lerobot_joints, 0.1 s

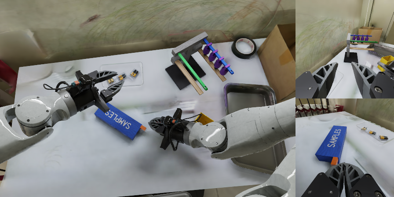R joints 11 -41 -72 -126 68 -22 -23, 302 -65 43, 44 69 -58, 84 -54 0, 0. L joints -13 -21 40 -123 -76 -6 -2, 413 36 217, 49 -80 -34, -85 -52 0, 30. Camera 102 -4 864, 34 -6 -94, -12 -99 2
{"right_j1.pos": 11.1, "right_j2.pos": -40.7, "right_j3.pos": -71.8, "right_j4.pos": -125.8, "right_j5.pos": 68.2, "right_j6.pos": -22.4, "right_j7.pos": -23.3, "right_grip.pos": 0, "left_j1.pos": -13.3, "left_j2.pos": -21.2, "left_j3.pos": 39.6, "left_j4.pos": -123.4, "left_j5.pos": -76.0, "left_j6.pos": -5.7, "left_j7.pos": -2.3, "left_grip.pos": 38}

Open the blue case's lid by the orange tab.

{"right_j1.pos": 8.8, "right_j2.pos": -41.6, "right_j3.pos": -71.0, "right_j4.pos": -124.6, "right_j5.pos": 67.7, "right_j6.pos": -23.1, "right_j7.pos": -24.2, "right_grip.pos": 0, "left_j1.pos": -13.3, "left_j2.pos": -21.2, "left_j3.pos": 39.6, "left_j4.pos": -123.5, "left_j5.pos": -76.1, "left_j6.pos": -5.7, "left_j7.pos": -2.2, "left_grip.pos": 38}
